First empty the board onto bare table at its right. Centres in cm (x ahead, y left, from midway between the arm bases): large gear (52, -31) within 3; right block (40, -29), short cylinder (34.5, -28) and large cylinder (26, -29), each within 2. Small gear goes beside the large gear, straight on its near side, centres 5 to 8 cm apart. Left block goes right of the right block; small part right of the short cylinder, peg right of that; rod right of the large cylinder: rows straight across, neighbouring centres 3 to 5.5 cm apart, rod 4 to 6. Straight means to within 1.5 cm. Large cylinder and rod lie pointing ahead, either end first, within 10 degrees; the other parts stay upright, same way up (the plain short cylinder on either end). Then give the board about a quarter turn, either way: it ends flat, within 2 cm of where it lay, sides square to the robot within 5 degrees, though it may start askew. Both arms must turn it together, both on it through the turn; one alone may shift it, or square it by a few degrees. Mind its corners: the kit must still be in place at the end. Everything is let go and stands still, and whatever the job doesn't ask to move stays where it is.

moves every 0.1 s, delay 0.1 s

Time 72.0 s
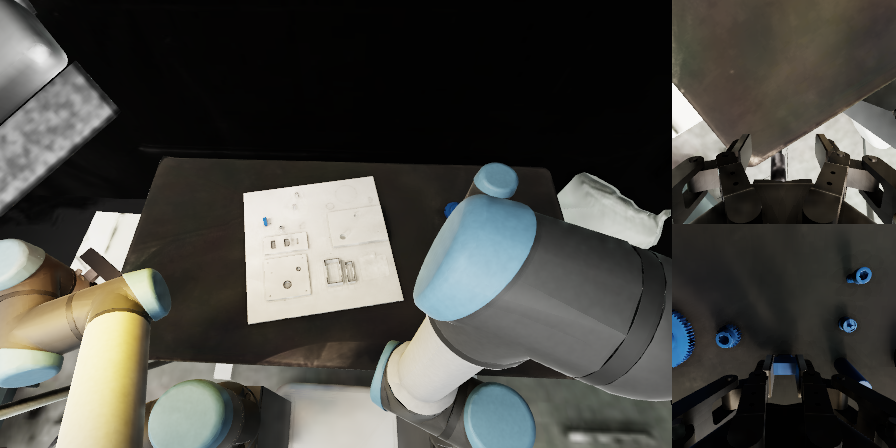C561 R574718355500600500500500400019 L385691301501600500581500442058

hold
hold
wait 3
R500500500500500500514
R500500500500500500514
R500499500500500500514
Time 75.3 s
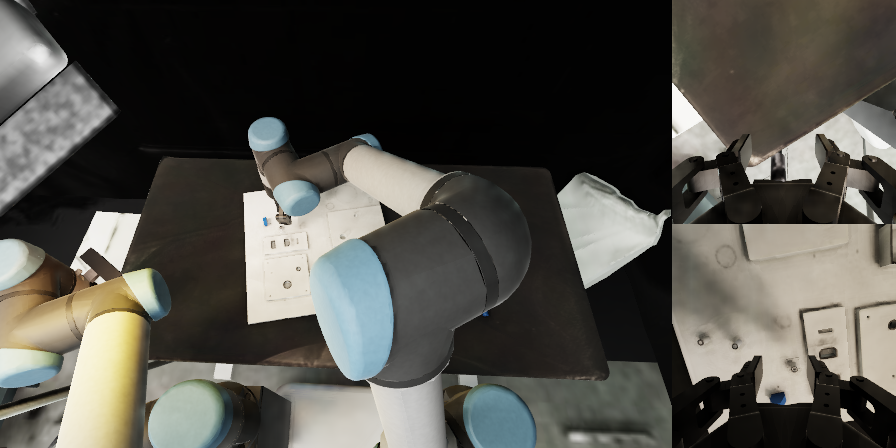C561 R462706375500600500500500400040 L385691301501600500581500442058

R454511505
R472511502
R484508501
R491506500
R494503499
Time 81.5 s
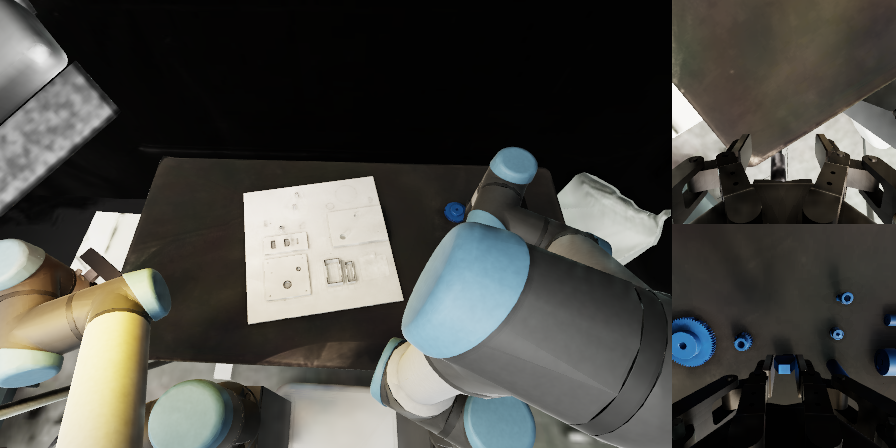C561 R580708356500600500501500400019 L385691301501600500581500442058

R515533498
R508528499
R504519500
R503512500
R502507500
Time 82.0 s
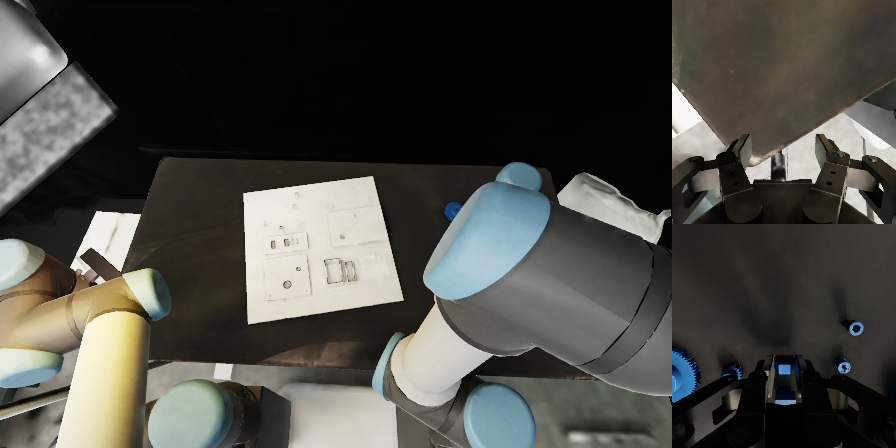C561 R585717355500600500500500400019 L385691301501600500581500442058

R502504500
R502502500
R502501500
hold
hold
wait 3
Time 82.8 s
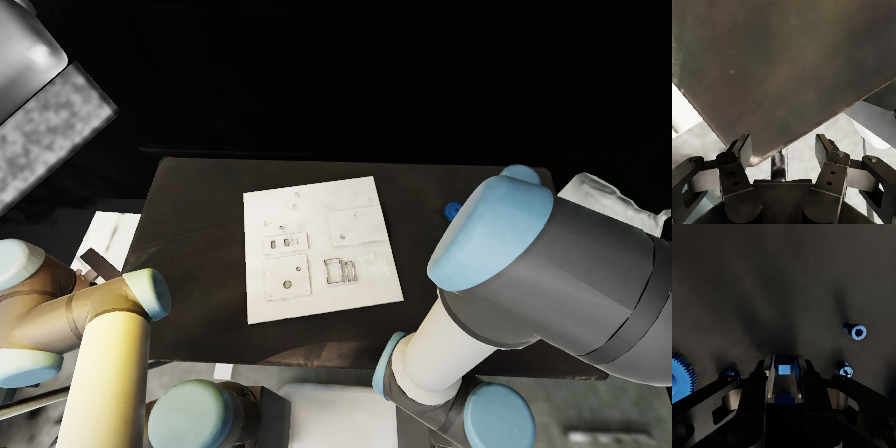C561 R585719355500600500500500400019 L385691301501600500581500442058

hold
R500500501501500500514
R500500501501500500514
R500499501501500500514
R499499500500500500514
R499493500500500500512
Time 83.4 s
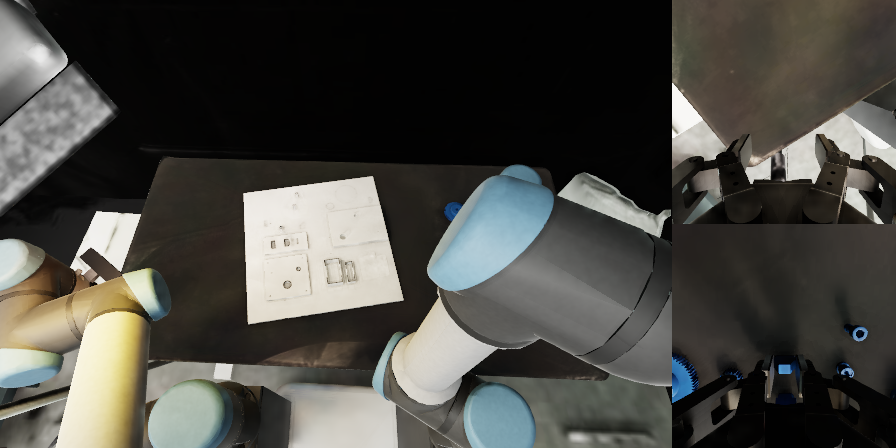C561 R586719355500600500500500400027 L385691301501600500581500442058

R499487500
R497474499
R496464500
R482462498500500500505
R468463496500499500505
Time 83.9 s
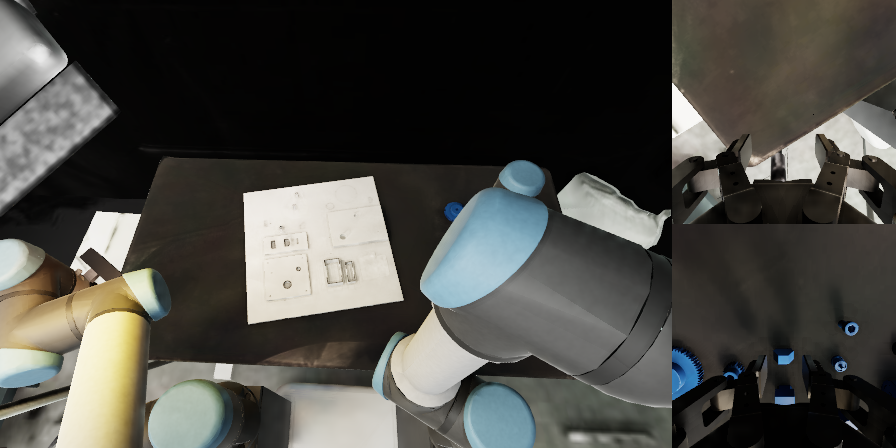C561 R585714355500600500500500400033 L385691301501600500581500442058

R444473491500497500522
R424482488500496500522
R407490485500495500538
R397495482500495500537
R391498480500494500538
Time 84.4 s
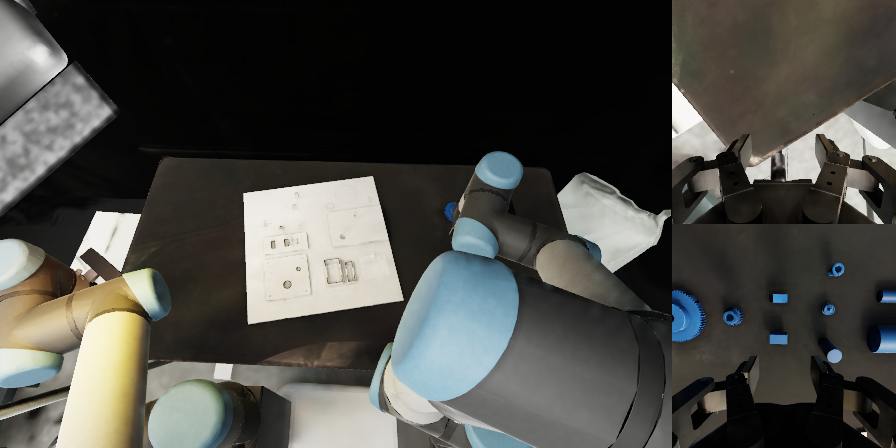C561 R568706353500600500503500400051 L385691301501600500581500442058

R388499479500494500530
R387500479500494500521
R387500478499494500510
R387500478499494500500
R387500479500494500500
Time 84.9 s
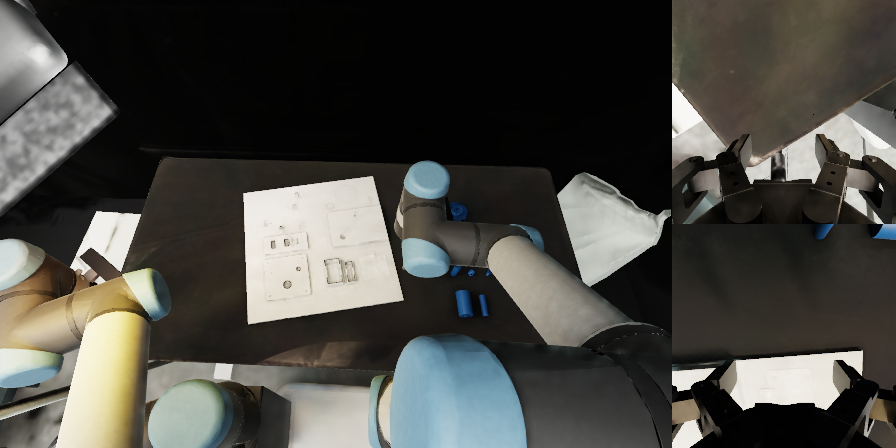C561 R535706347500600500509500400085 L385691301501600500581500442058

R391504480500494500500
R395508481500494500500
R413514484500495500500
R430518487500496500500
R453518491
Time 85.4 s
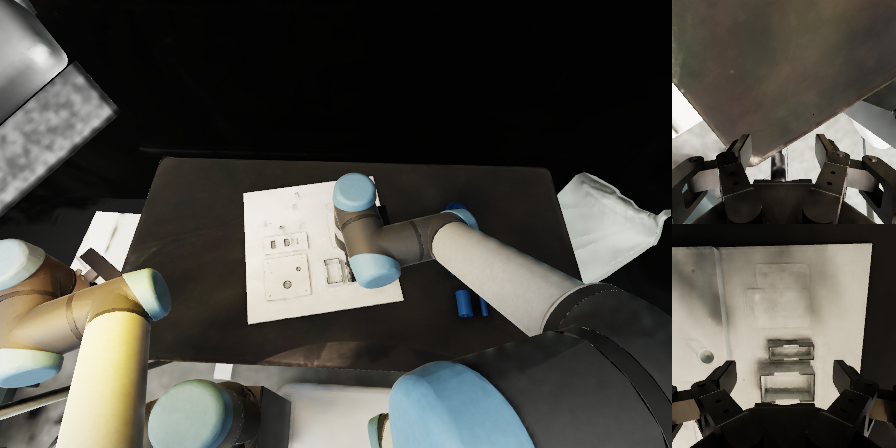C561 R504708341500600500515500401085 L385691301501600500581500442058

R471516495
R483511497
R491507499
R495503500
R497501500
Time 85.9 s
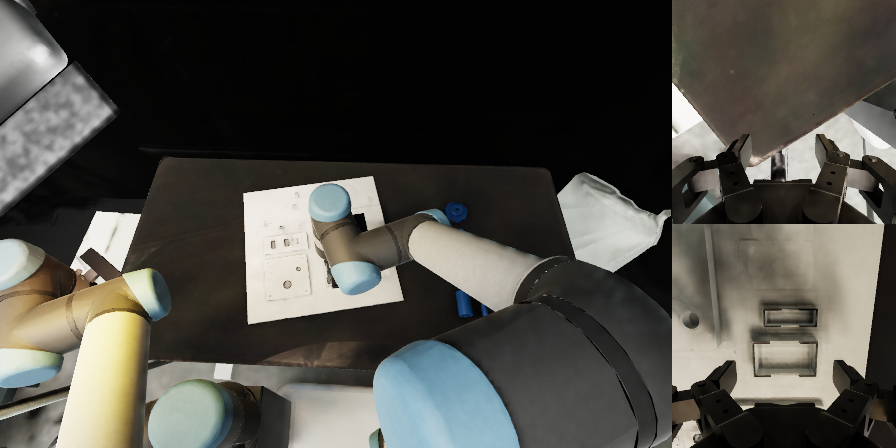C561 R495712339500600500517500401085 L385691301501600500581500442058

R497500500
R498500500
R498500500
hold
hold
hold
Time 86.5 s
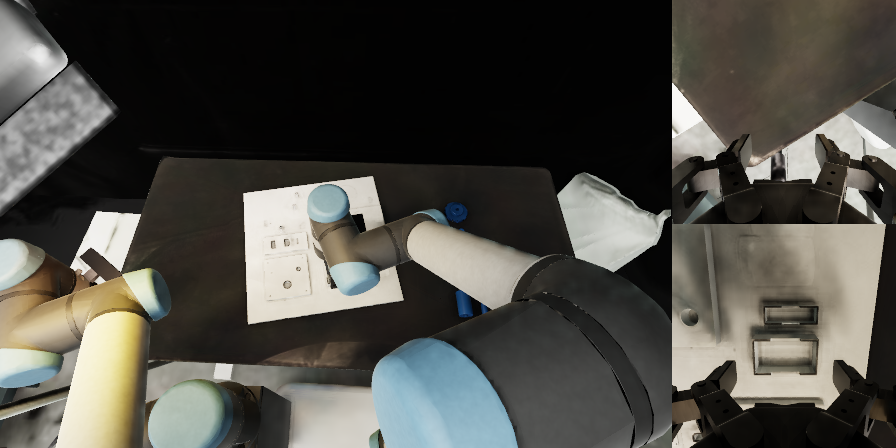C561 R495712339500600500517500401085 L385691301501600500581500442058

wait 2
R500505500
R500509500
R500516500
R500521499
R501524498
R501524498
R501521497
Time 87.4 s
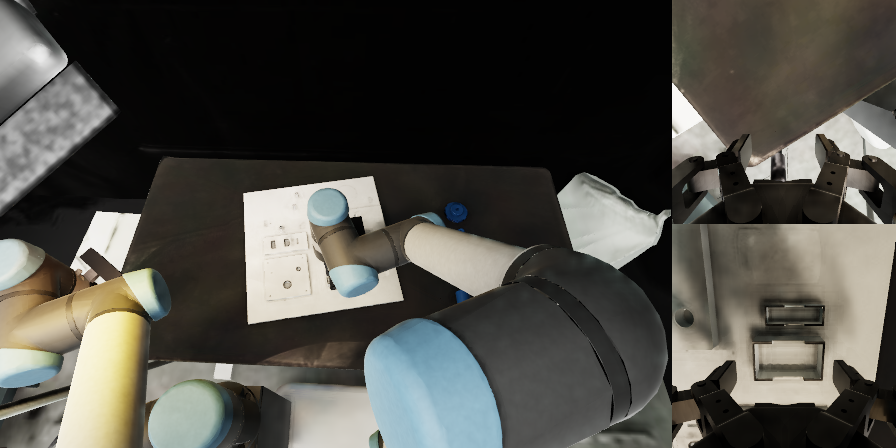C561 R494717340500600501517501401085 L385691301501600500581500442058

R501517497
R501511497499500500486
R501506497499500500486
R501502498499500500477
R501500498500500499477
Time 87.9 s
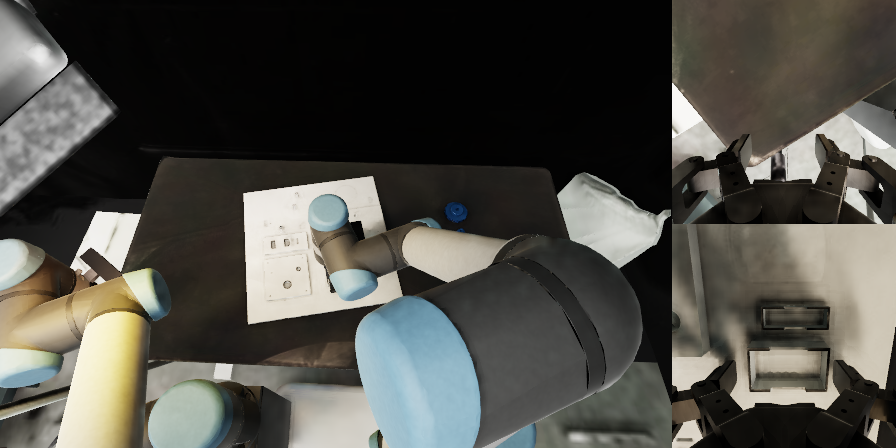C561 R494721340500600500517500401080 L385691301501600500581500442058

R501499498500500499460
R501499498500500499460
R502499498500500500460
R502498498500500500460
R502498498500500500460
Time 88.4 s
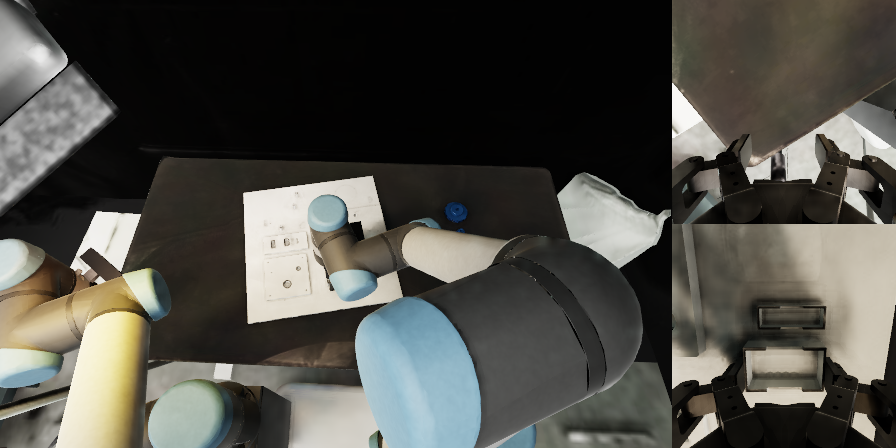C561 R494721339500600500517500401063 L385691301501600500581500442058

R502498499500500500460
R502498499
R501499499
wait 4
R500496501 L503502501
R500494501 L505504501
R497491501 L516512505
R494488501 L527520509
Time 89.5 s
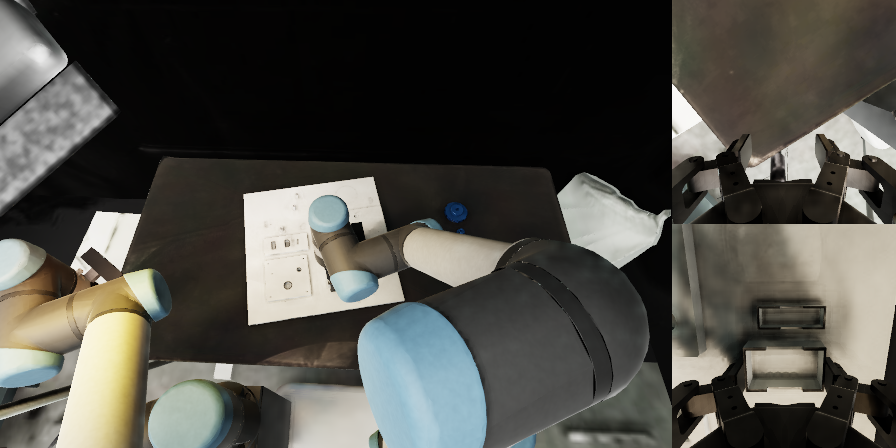C561 R495720338500600500517500401063 L385692301501600500581500442058

R482490502 L541532514
R470491502 L552541517
R455494503 L553548517
R443496502 L551553516
R434498502 L538551512
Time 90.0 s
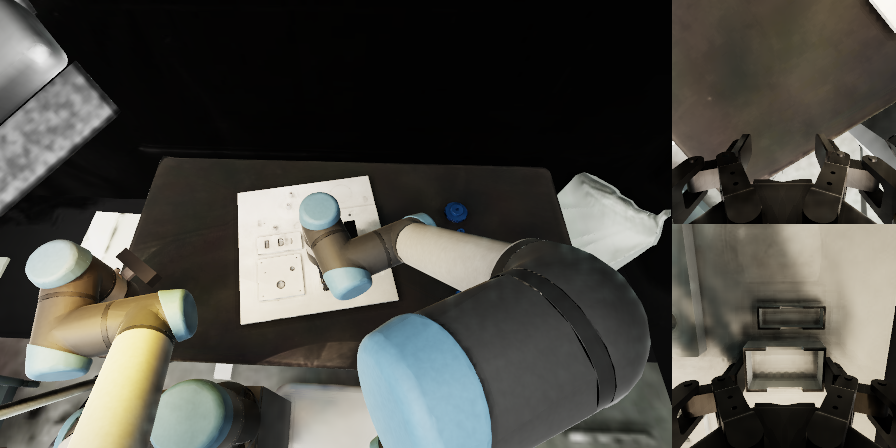C561 R489718338500600499517499401063 L397701305501600500581500442058

R429499501 L527549508
R427499501 L516540504
R426499501 L509532501
R432499501 L505521500
R437500501 L502513499
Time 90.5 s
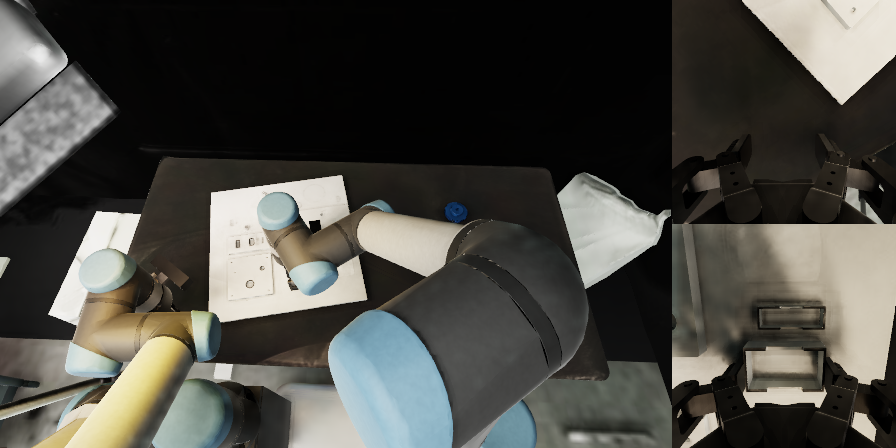C561 R469717338500600499517499401063 L405714308501600500581500442058

R452500501 L501507499
R464500501 L501504499
R477500501 L500503499
R486500501
R491500501
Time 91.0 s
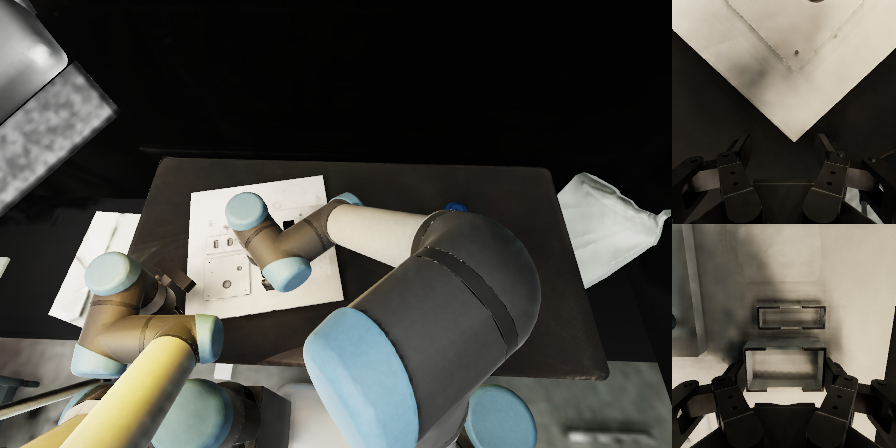C561 R457718338500600499517499401063 L405717308501600500581500442058

R494499501
R495499501
R496499501
R497500501
hold
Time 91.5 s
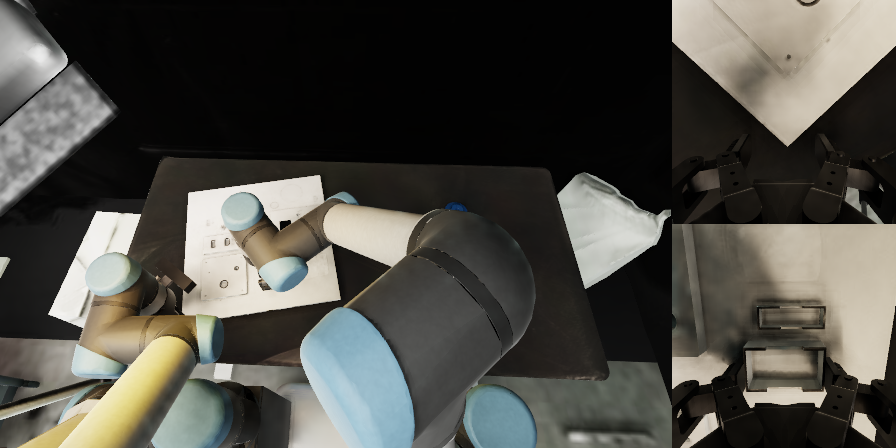C561 R455717338500600500517500401063 L405717308501600500581500442058

hold
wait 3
L502502501
L504505502
L504508502500500501494
L504511502500500501494
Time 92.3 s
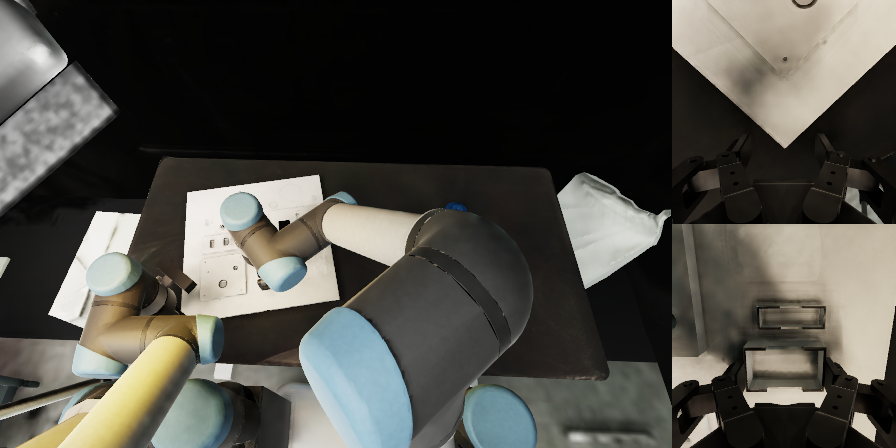C561 R455717338500600500517500401063 L405717308500600500581500441058

L503510501500500501487
L502508501500500500487
L501506500500499500485
L501503500500499500487
L501502500500499500486
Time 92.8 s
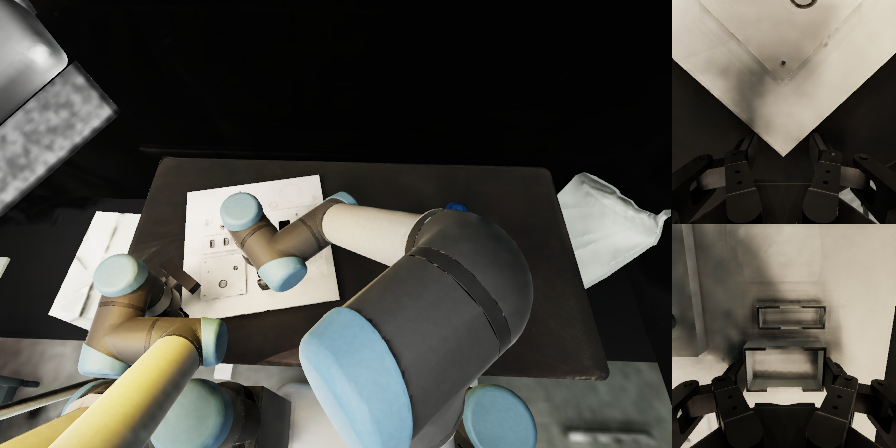C561 R455718338500600500517500401063 L406720308500600500581500442047

L501501500500500500489
L501500500500500500486
L501500500500500500489
L501499501500500500486
R499499498 L501499501500500499489
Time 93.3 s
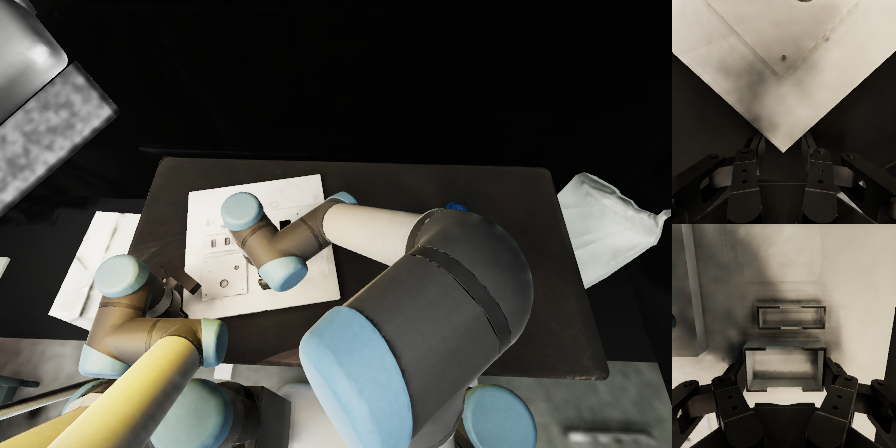C561 R455718339500600500516500401063 L406720308499600500581500442033

R498499498 L501499502500500499491
R498499498 L502499502500500499494
R497499497 L502498503
R497499497 L502498503
R497499497 L502498504
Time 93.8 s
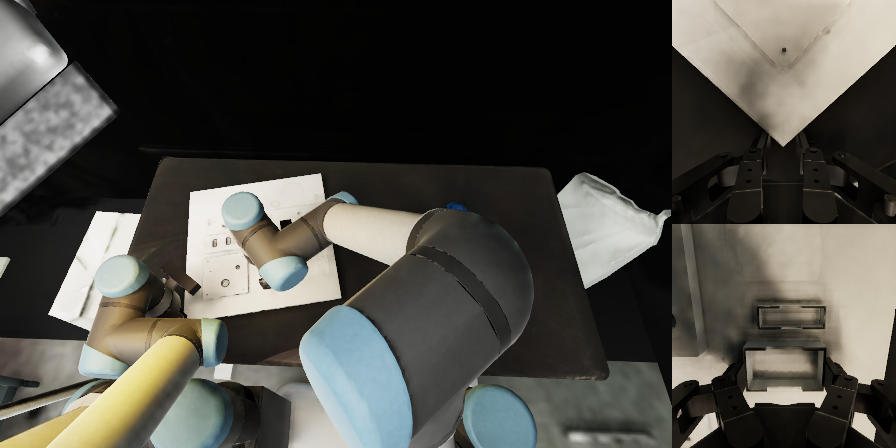C561 R456718339501600500516500401063 L406721307499600499581500442024

R497499497 L502498504
R497499497 L502497504
R497499497 L502497504
R496499497 L502497504
R496499498 L502497504
R496499498 L502497504
R495499501500497501490 L504497504501497500500
R494499505500495501490 L505497503501495500500
R490499513500489501490 L508497501500489500500
R486499519499484500490 L511497500499484501500
R481500525499478500490 L515498498498479501500
R477501529499473500490 L517498497498474501500
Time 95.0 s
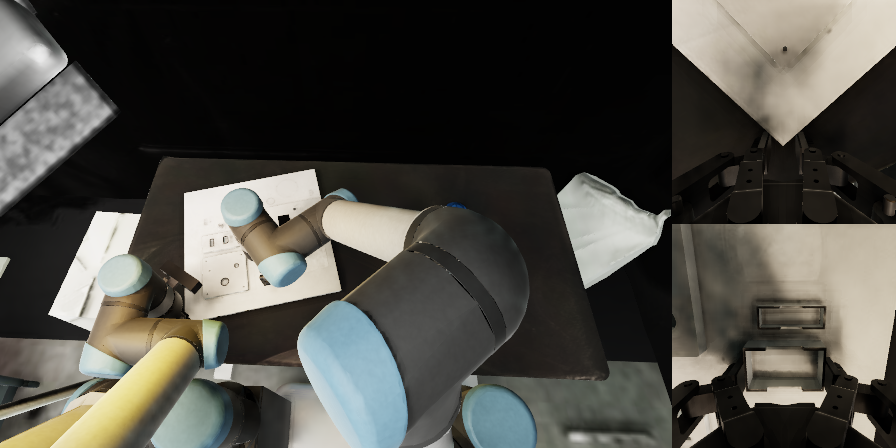C561 R454717342500600501523501403063 L407721307499600498586500449023

R472501531499470500490 L519498496497472501500
R469501530499468500490 L520497495497470501500
R465502528499468500490 L520497495497469501500
R463502525499467500490 L521497495496468501500
R460503521499467500490 L520498495496468501500
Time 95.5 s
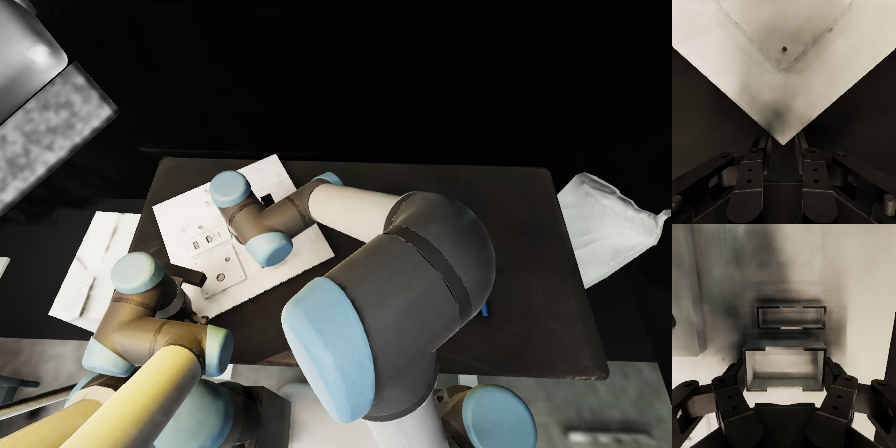C561 R447717352500600501551501414063 L412720304498600493597500476023

R458503518499467500490 L520498495496468500500
R456503514499467500490 L520498496496468500500
R455503510499467500490 L520497496496468500500
R454502506499467500490 L519497496496468500500
R453502502499467499490 L519497496496468499500
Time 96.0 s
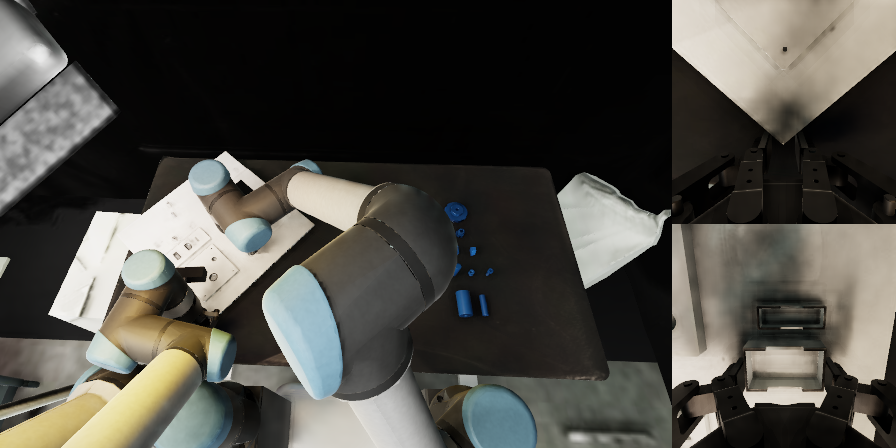C561 R435717359500600501576501436063 L418720302501599488600500509023

R452503498499467499490 L519497496496468499500
R452503494499467499490 L519497497496468499500
R452503489499467499490 L519497497496467498500
R452503486499466499490 L519497497496467498500
R454503482499467499490 L518498497496468498500
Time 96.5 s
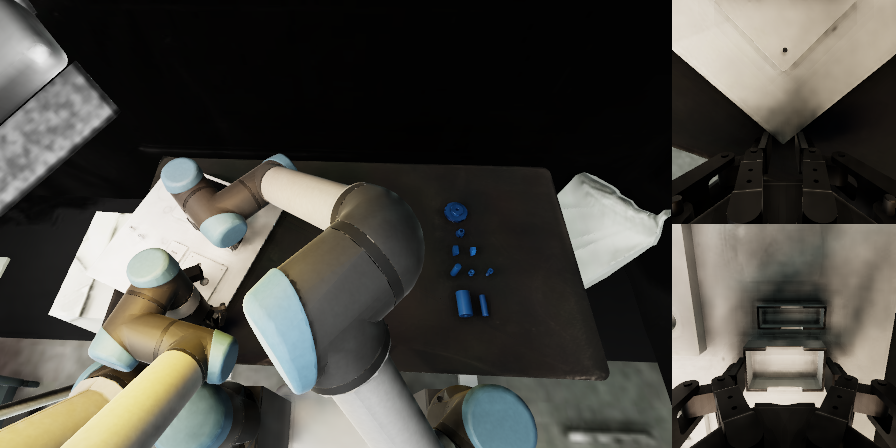C561 R421717359500600501593501464063 L424720300507598484591500542023

R456504479499468499490 L517498497497470498500
R462504478498473499490 L514498497497474498500
R468504479498477499490 L512499498498478498500
R477504483498483499490 L508499499499484498500
R485504486499488499490 L505499500499489499500
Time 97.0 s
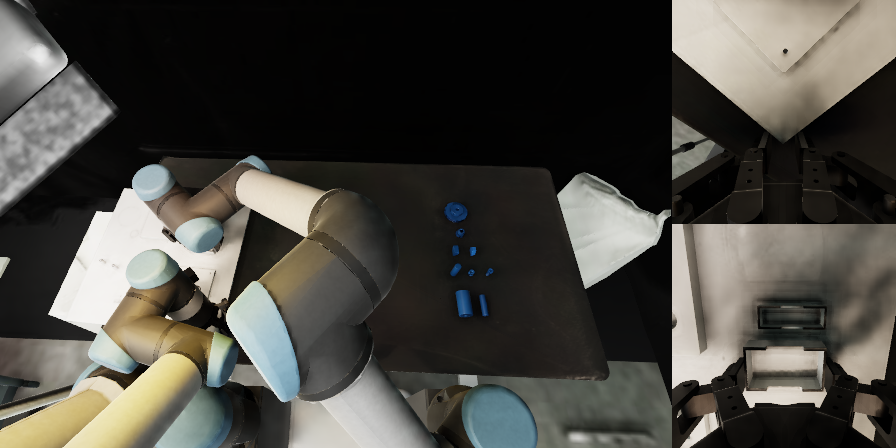C561 R409717355500600501600501493063 L429720299514598484575500567023

R491503490499493499490 L503499500500494500500
R495503492499496499490 L501499501500496500500
R497503494
R498503495
R499503495
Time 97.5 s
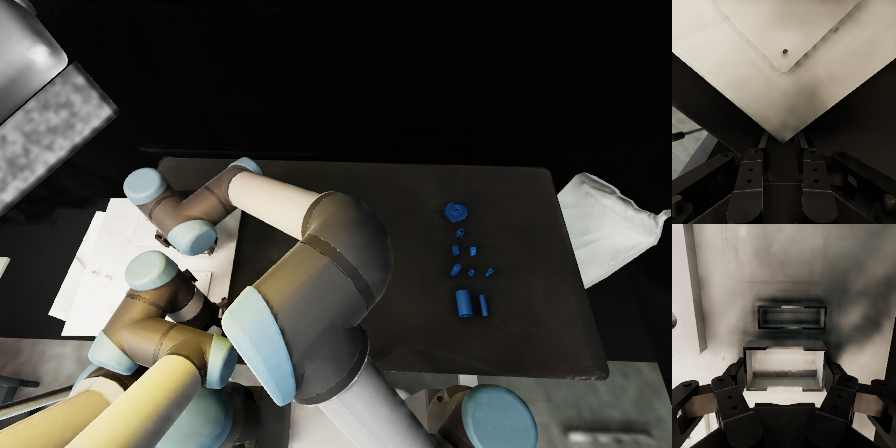C561 R407717353500600501600500501063 L430719299516597484570500572023

R499503495
R499503495
R499503495
R499503495 L499500501501500500533
R499502495 L499499501501500500533
R499502495 L499498501501500500533
R499502495 L499497501500500500533
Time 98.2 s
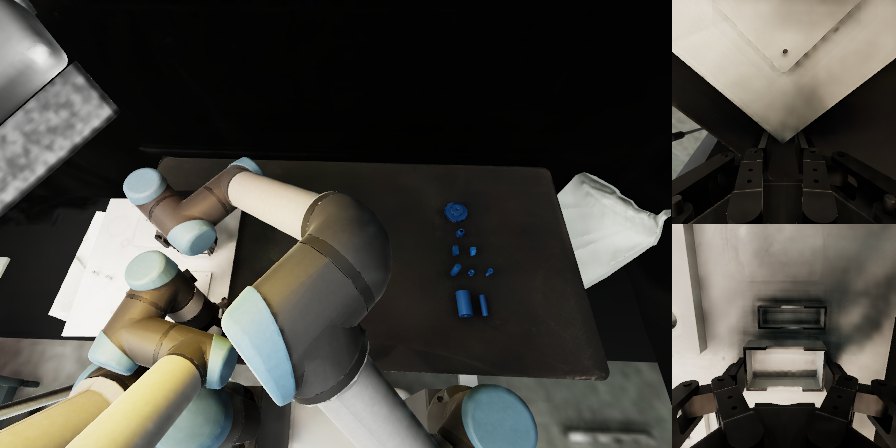C561 R407717353500600501600500501063 L430719299516597484570500572027

R498501496 L499490501500500500524
R498501497 L499484501500500500509
R501500498 L500470501
R503499500 L500458501
R517499503 L500451501
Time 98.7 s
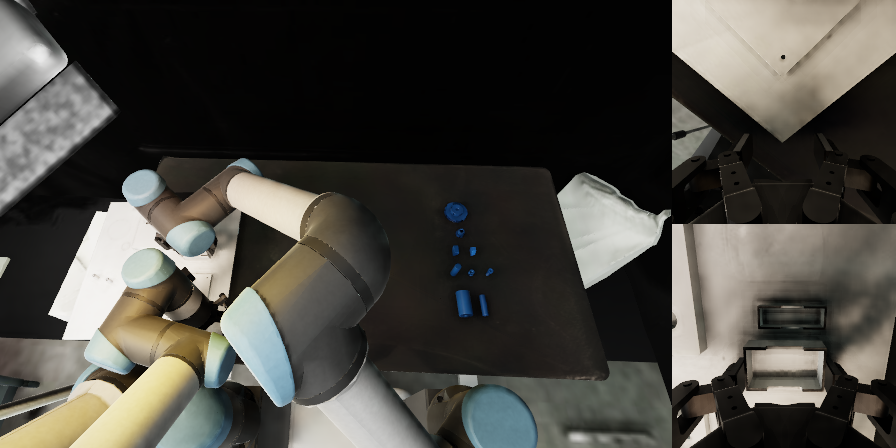C561 R407718352501600500600499502063 L430716299516597484570500572056

R531498506 L500447501
R550497510 L500456500
R566496513 L500467500
R577496516 L500479500
R584496517 L500487501
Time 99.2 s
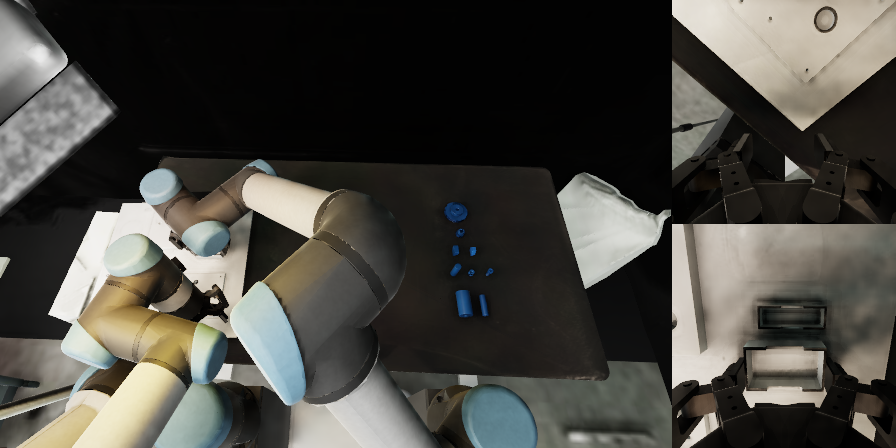C561 R417719353501600499600499502063 L430703299516597484570500572056

R587496517 L500493501
R589496517 L500495501
R590496517 L500497501
R590496517 L500498501
R590496517 L500498501
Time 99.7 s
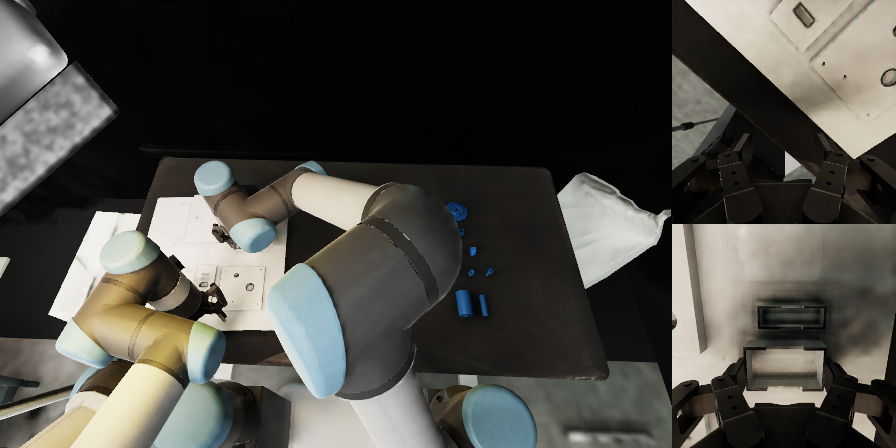C561 R443718358501600499600499502063 L430701299516597484570500572056

R590497517
R591497517
R591497516
R591497516
R591497516
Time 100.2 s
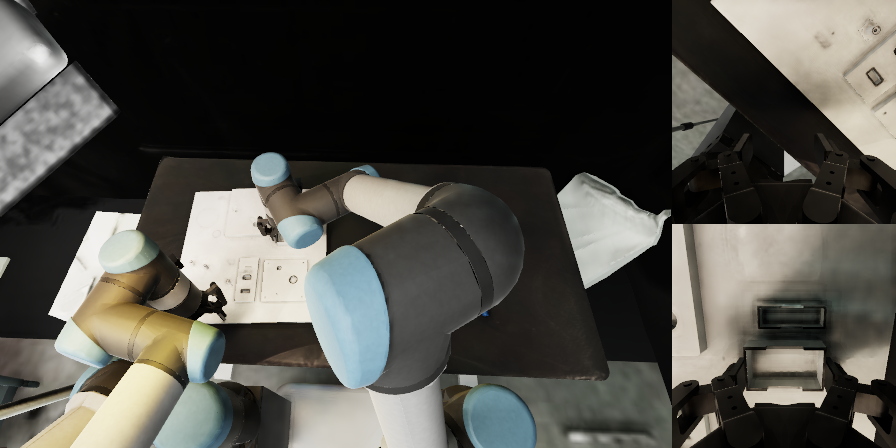C561 R469718362501600499600499502063 L430701299516597484570500572056

R590498516
R590498516
R583499514
R575499513
R558501509
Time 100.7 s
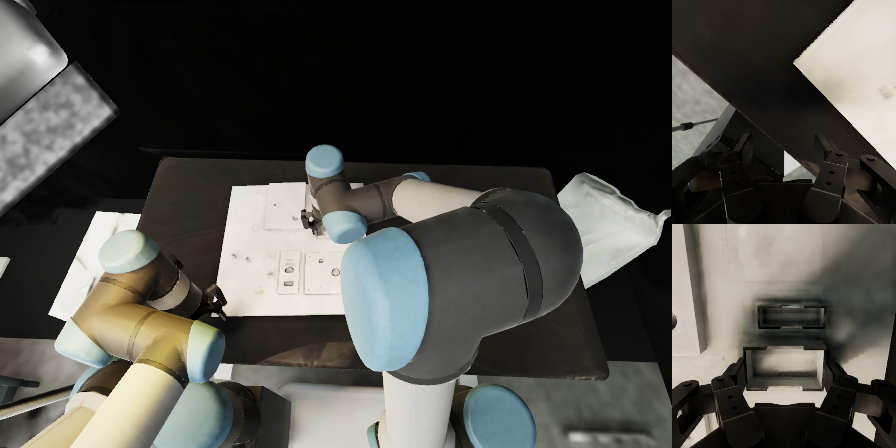C561 R495718367501600499600499502063 L430701299516597484570500572056

R542503507
R526503504
R516503503
R509502502
R506501501
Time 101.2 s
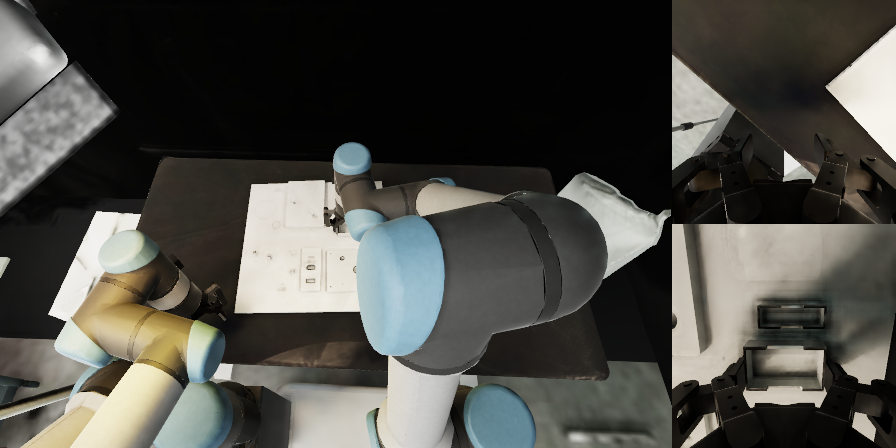C561 R507719369501600499600499502063 L430701299516597484570500572056

R504501501
R503501500
R503500500
hold
hold
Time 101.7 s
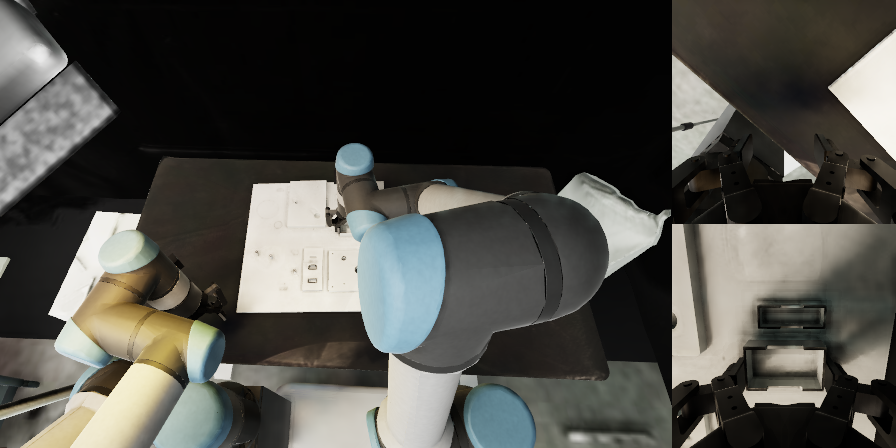C561 R508719369500600500600500502063 L430701299516597484570500572056

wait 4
R499502500
R499504500
R499504500
R499505500
R499504500500500500522
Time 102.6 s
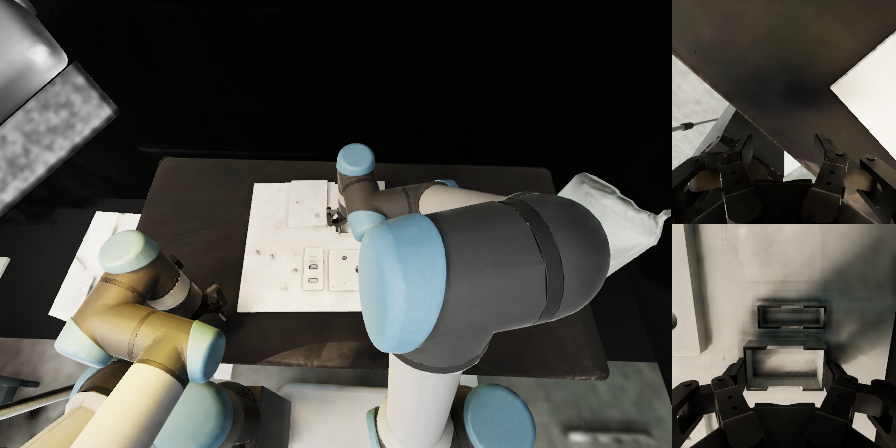C561 R508719370500600500600500501063 L430701299516597484570500572056

R499504499500500500522
R499503499500500500522
R499502499499500500522
R499495499499500500521
R499489498499500500507
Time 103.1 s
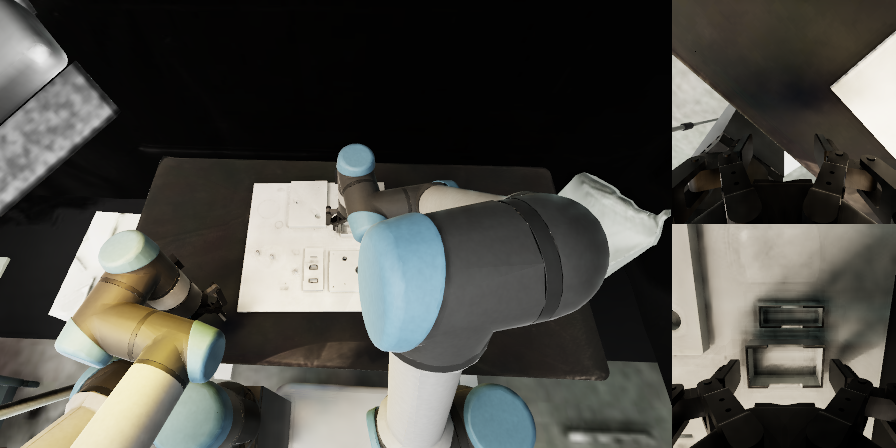C561 R508719370500600501600500501082 L430701299516597484570500572056

R500473498
R500459499
R505448499
R510441499
R517447499
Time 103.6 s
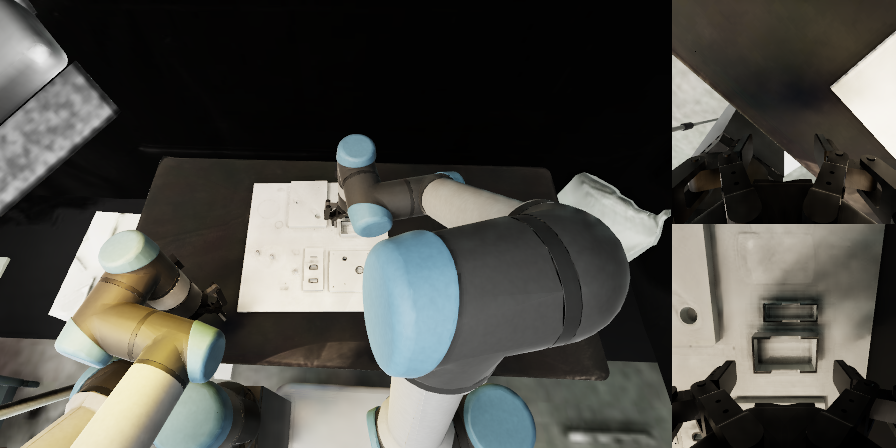C561 R508711370500600500600500501085 L430701299516597484570500572056

R524455498
R522469498
R519481499
R513490499
R508495499
